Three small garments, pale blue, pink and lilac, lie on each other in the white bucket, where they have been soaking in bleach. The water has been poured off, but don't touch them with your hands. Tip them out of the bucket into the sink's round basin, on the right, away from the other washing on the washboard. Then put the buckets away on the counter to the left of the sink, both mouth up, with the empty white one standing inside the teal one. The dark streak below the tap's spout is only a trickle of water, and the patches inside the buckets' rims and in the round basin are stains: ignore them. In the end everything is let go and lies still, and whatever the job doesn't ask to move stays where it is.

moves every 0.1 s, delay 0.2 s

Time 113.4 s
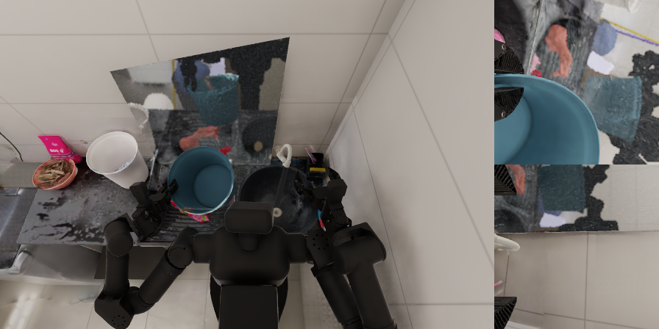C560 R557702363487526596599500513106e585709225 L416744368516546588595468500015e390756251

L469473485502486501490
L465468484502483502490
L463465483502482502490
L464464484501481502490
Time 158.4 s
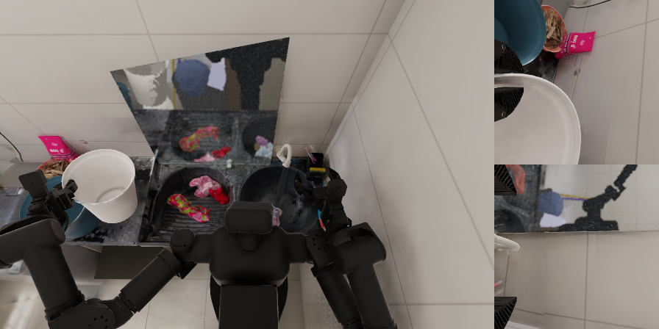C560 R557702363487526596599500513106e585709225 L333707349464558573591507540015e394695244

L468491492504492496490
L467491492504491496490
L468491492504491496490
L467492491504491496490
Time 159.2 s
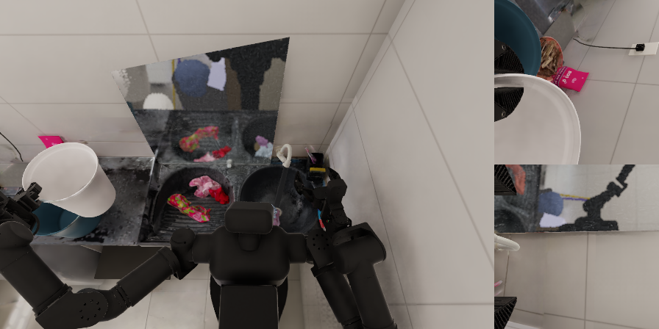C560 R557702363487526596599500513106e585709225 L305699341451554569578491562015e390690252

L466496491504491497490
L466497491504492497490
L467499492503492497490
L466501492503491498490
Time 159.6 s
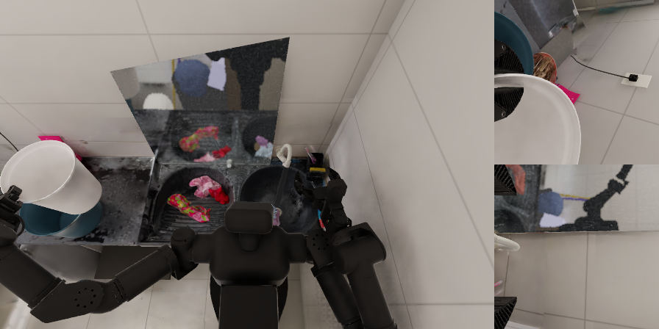C560 R557702363487526596599500513106e585709225 L292698337446553565569484570015e387688258

L466502493503492499490
L467506494502493500490
L467510494501493500490
L470516496500494500490
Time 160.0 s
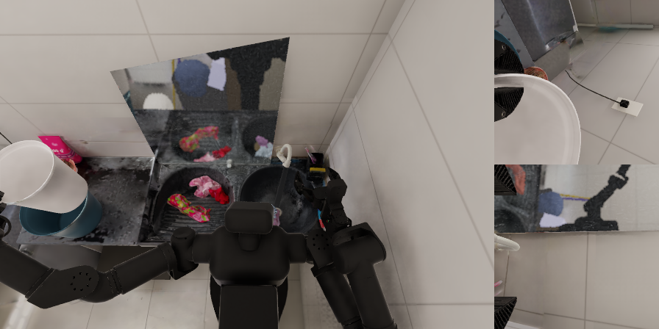C560 R557702363487526596599500513106e585709225 L276698333438551560559479578015e383688267

L471520496499494500490
L477526498499497500490
L480530499499498500490
L486533499498499500490
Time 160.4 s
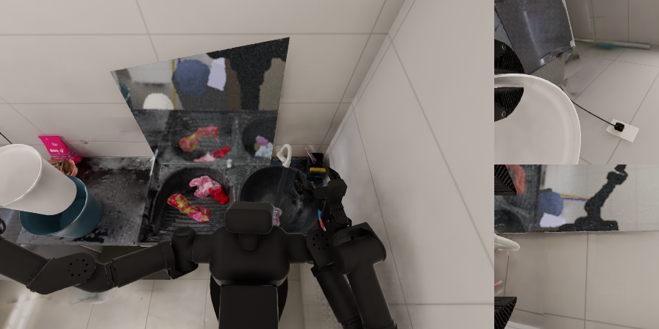C560 R557702363487526596599500513106e585709225 L266705332434551555553480582015e379690272

L490534500498501501490
L494535501
L497536503499502500490
L498536503498503500490
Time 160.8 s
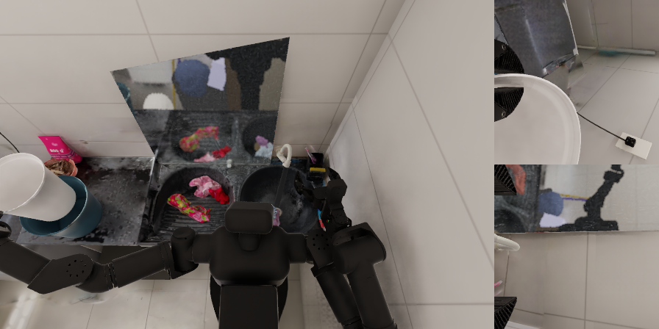C560 R557702363487526596599500513106e585709225 L260718330433552553552483583015e377696272

L498537504499503500490
L499537504500502500490
L501537504500502501490
L502537503
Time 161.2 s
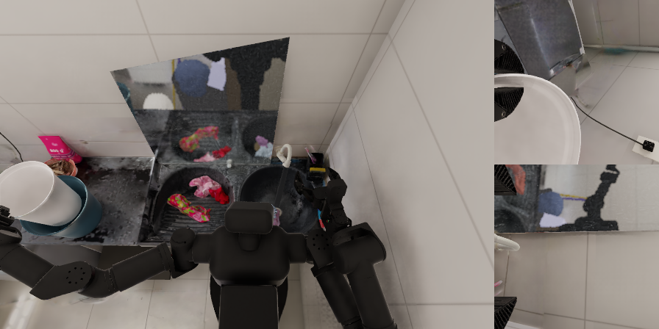C560 R557702363487526596599500513106e585709225 L258732331434552554555485582015e375704268

L502537502500502500490
L501534501
L502529502
L502522502
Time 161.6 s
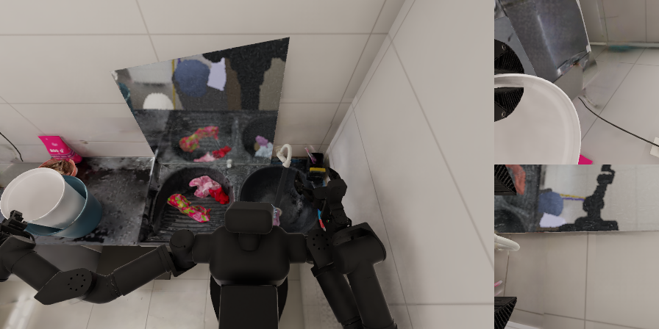C560 R557702363487526596599500513106e585709225 L258747331434551555556486581015e375711264

L502518502
L501515501e501512496
L501512501e501511496
L502510503
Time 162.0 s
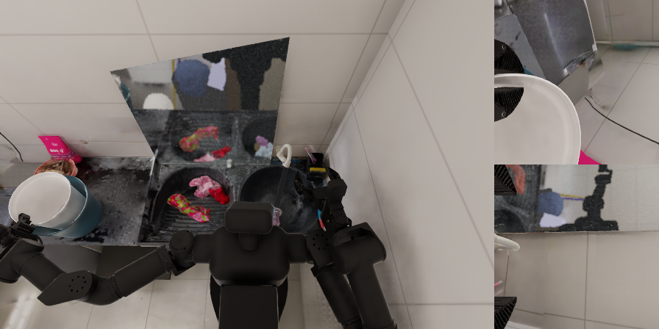C560 R557702363487526596599500513106e585709225 L258756331434552555557486581015e375715263

L502508505
L502505504
L501504503
L502505504
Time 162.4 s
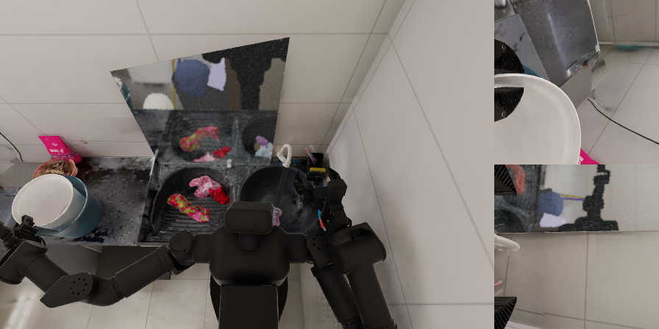C560 R557702363487526596599500513106e585709225 L258760331434552555557485581015e375718262

L502505503
L502505503
L501505502
L502505503
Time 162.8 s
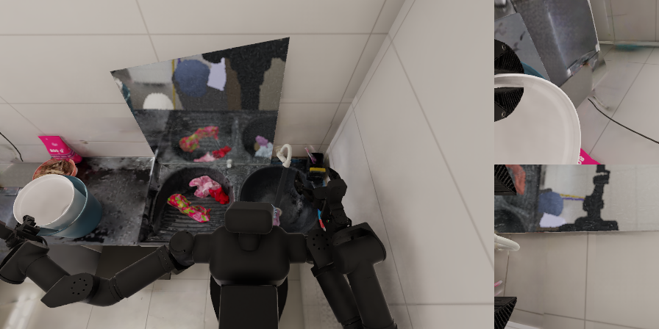C560 R557702363487526596599500513106e585709225 L258761331434551555557485581015e375719262

L502504502
L502504502
L502504502
L503504502
L502504502
L502504502
L502504502
L502504502499500500530
L502504502499500500530
L502502502500501500526
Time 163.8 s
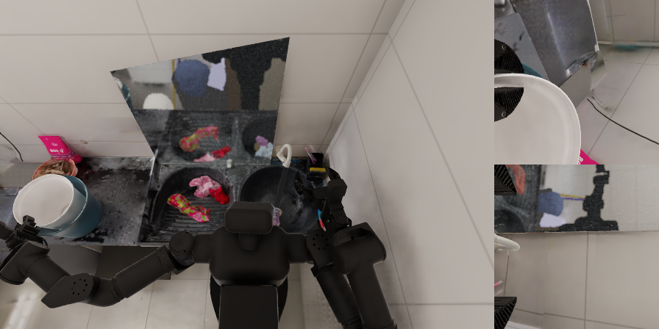C560 R557702363487526596599500513106e585709225 L258761331434551555556485581016e375719262

L500499500500500500511
hold
hold
hold
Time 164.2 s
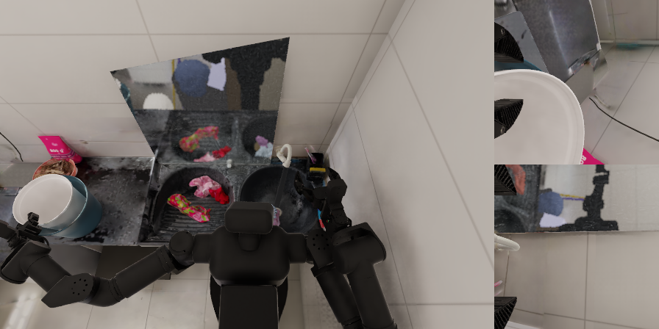C560 R557702363487526596599500513106e585709225 L258763332434551555557486581043e375719262

hold
L501496499499500500505
L502492498498499499505
L506483495497498496508
L510476493495498494506
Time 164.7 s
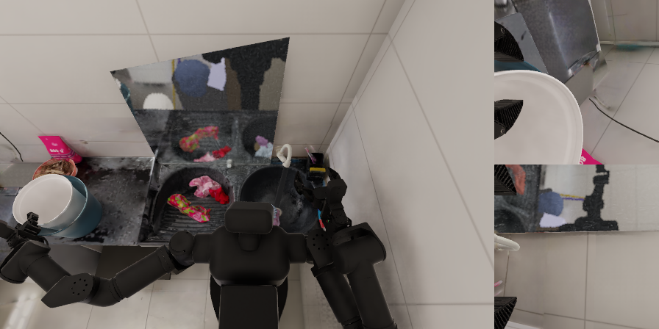C560 R557702363487526596599500513106e585709225 L259761332434552554556486581045e375718262

L513466488496499495507
L517461486499500496505
L517463483501500497508
L517469486501501499506
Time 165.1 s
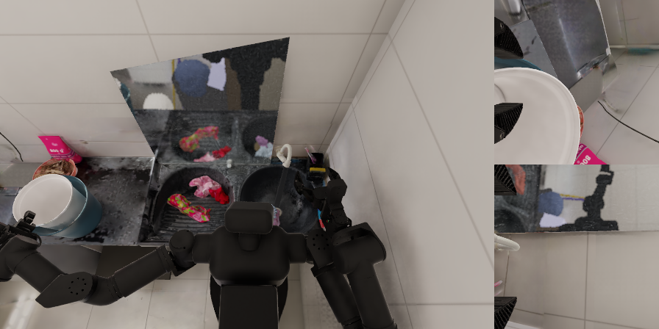C560 R557702363487526596599500513106e585709225 L265750327438560550554486583053e377711261

L513479491501502500507
L509487495501501499505
L505495498
L502498499
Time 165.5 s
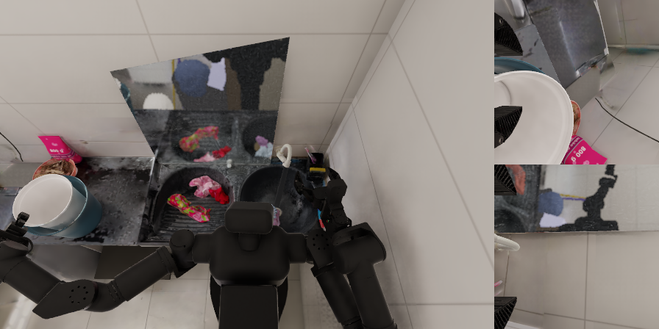C560 R557702363487526596599500513106e585709225 L269741323440561552554484582060e380706257

hold
hold
hold
hold
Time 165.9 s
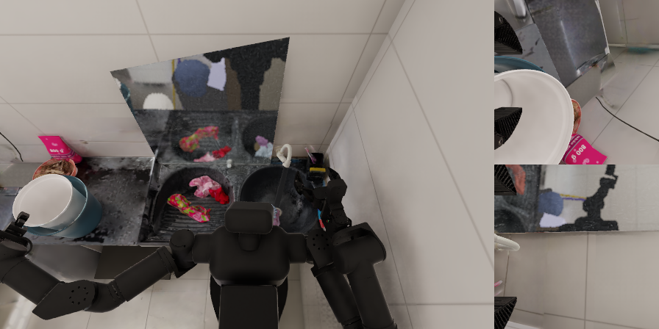C560 R557702363487526596599500513106e585709225 L270740323440561552554483582062e380706257

hold
hold
hold
hold
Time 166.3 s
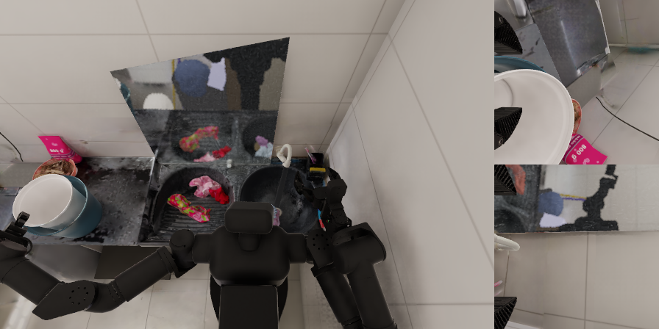C560 R557702363487526596599500513106e585709225 L270740323440561552554483582062e380705257

hold
hold
hold
hold
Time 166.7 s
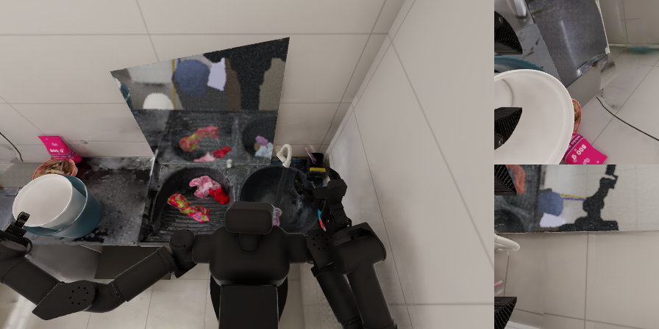C560 R557702363487526596599500513106e585709225 L270740323440561552554483582062e380705257

hold
hold
hold
hold
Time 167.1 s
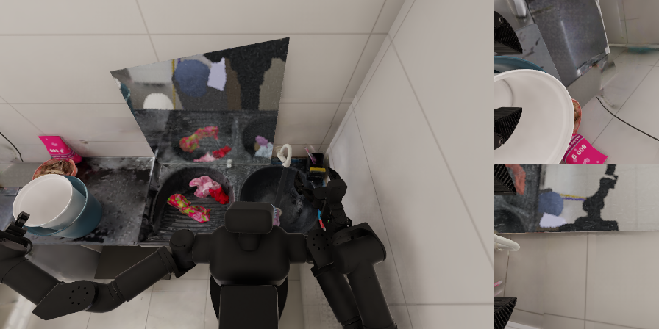C560 R557702363487526596599500513106e585709225 L270740323440561552554483582062e380705257

done
